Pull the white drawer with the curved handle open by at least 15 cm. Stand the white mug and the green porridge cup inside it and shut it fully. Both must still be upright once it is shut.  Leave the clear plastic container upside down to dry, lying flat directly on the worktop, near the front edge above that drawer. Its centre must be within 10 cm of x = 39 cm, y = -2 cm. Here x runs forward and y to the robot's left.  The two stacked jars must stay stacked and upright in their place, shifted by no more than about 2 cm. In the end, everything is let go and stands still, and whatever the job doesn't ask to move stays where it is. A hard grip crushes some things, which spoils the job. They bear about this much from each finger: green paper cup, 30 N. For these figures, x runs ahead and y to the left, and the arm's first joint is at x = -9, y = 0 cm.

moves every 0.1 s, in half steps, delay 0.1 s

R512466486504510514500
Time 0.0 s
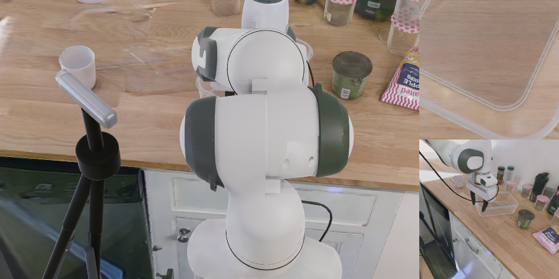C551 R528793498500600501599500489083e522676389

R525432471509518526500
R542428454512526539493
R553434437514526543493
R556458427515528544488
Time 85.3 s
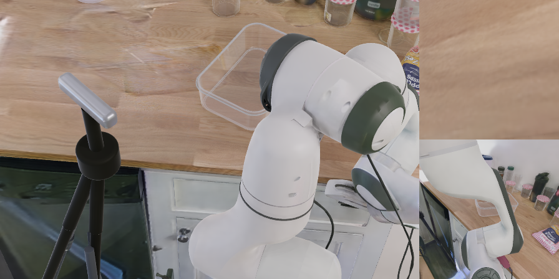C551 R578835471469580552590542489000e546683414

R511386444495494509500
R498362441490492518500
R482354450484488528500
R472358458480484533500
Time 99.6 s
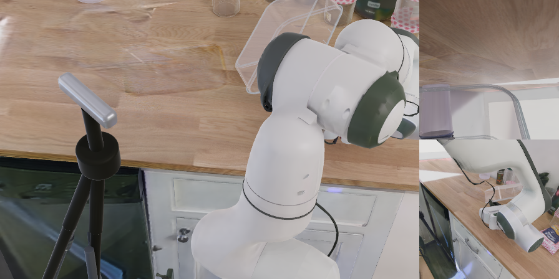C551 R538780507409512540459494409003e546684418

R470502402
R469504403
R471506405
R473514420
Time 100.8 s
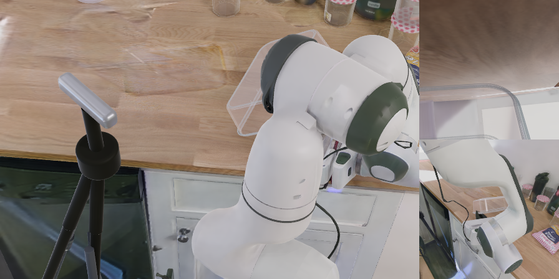C551 R533792490410512541458492410003e547683416

R493512481
R493514484
R493510484
R493504486
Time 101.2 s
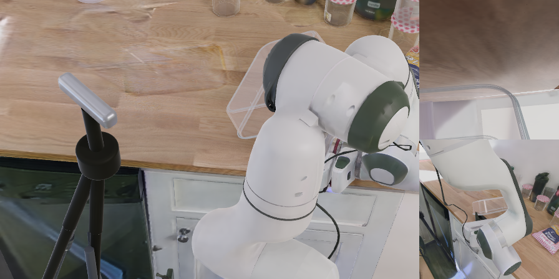C551 R533793490410512541458493410003e548684417

R495500488
R495498488
R495496488
R495496488
R495496488
R495496488
R495496488
R493496489
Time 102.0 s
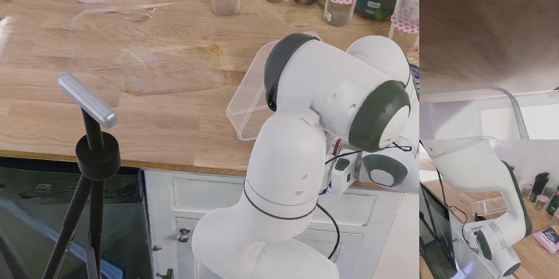C551 R533794489410512541458492410003e548684417

R493496489
R494496492
R495496496
R498496499
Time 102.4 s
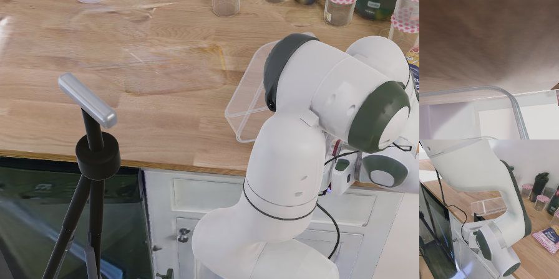C551 R532794488409512540459490409003e548684417

hold
R502498504
R502498504
R502498504
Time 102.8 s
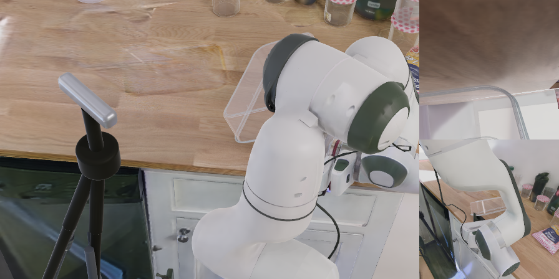C551 R532794488409512540459490409003e547684416

R502498504
R502498504
R502498504
R502500504
R502500504
hold
hold
R500500503503502500522
R500500503503502500522
R500500503503502500515
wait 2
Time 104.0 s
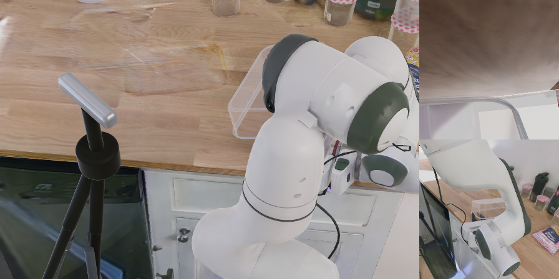C551 R532793488409513540459491409023e547684416

hold
hold
R501510498498498493516
R503516497496496486516
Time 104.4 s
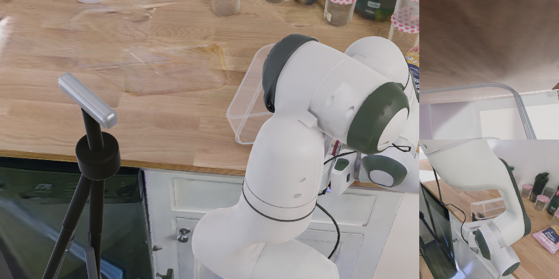C551 R532794488410512541458492410027e547684416

R505528497495494475509
R504534493493490465500
R502538488491486458500
R502540486491486455500
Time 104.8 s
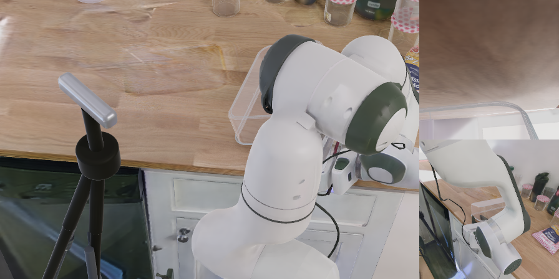C551 R535799489412526540458495409039e545682414

R506536484489486457500
R510534482488488458500
R527522478489490470500
R542514472491494479500
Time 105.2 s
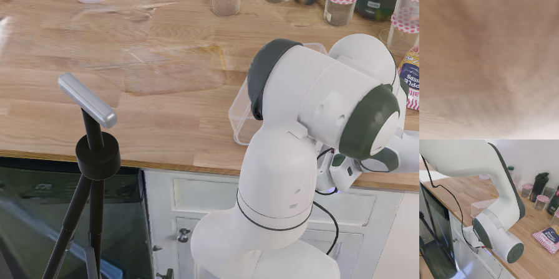C551 R537805487418545534462501408039e542681410

R556508468492496488500
R565506466492498491500
R574504465491498492500
R577500468492498491500
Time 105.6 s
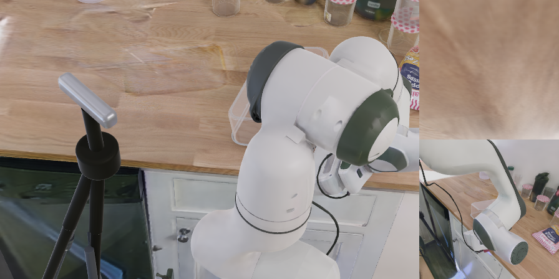C551 R545807483420551533462502407039e542680408

R577498471491496489500
R576496472491496489500
R574490474489496491500
R573484473489496491500
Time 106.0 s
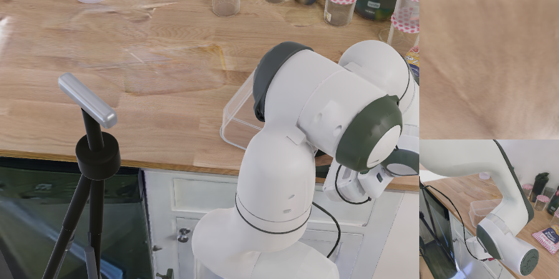C551 R555807479424556533462503407039e543680406

R573458470488496487500
R572432467486496486500
R564398473486498486500
R555372478488498487500
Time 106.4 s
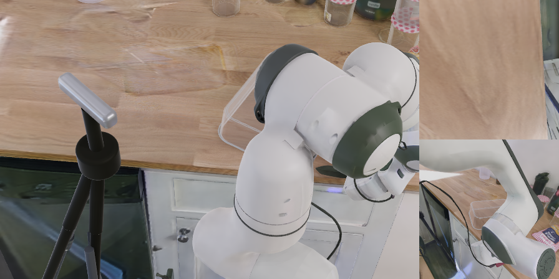C551 R564803476428562530463502407039e542679403

R536350488491498492500
R521338497491498495500
R510382495491498498500
R506432490490498499500
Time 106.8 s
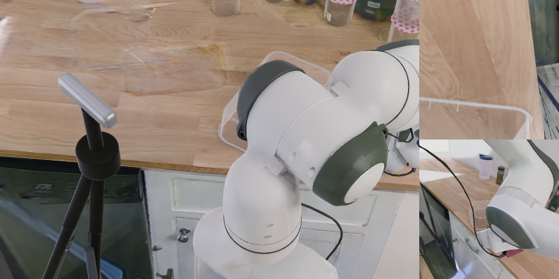C551 R570779478431566531463504407039e535677392

R502478486489498501500
R502502486489496504500
R502510486489496504500
R502510486489496504500
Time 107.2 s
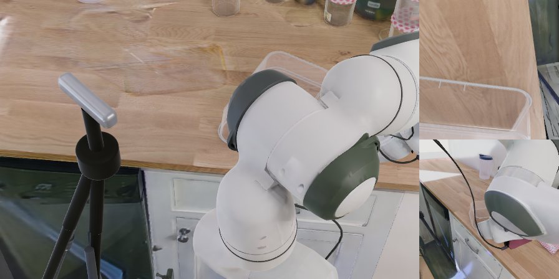C551 R570776477432566531463504407039e533677388

R505508488490498502500
R508502494493498502500
R508498499
R506498502
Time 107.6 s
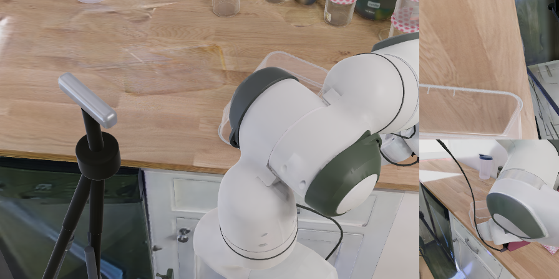C551 R570777475430567527463500407039e533677389

R503498503
hold
hold
hold
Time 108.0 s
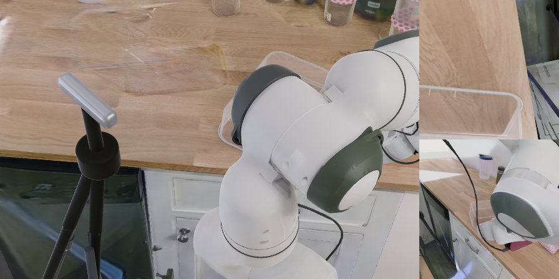C551 R571777476430567526464499407039e534677390

hold
hold
hold
hold
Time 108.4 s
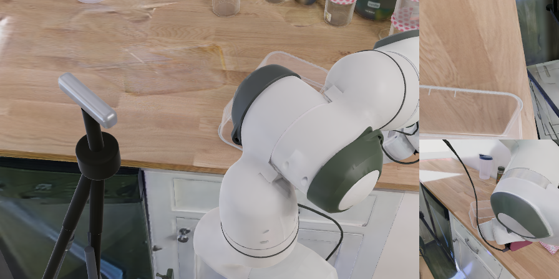C551 R571777476430567527464499407039e534677390

hold
hold
hold
hold
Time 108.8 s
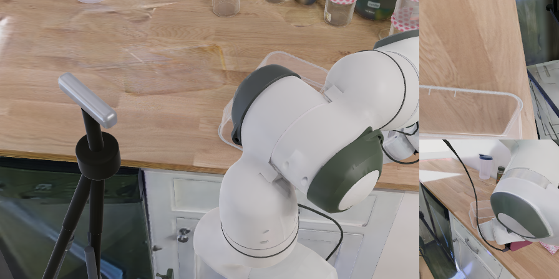C551 R571777476430567527464499407039e534677390

hold
hold
hold
hold
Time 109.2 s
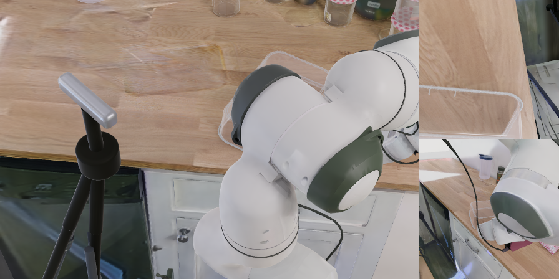C551 R571777476430567527464499407039e534677390

done
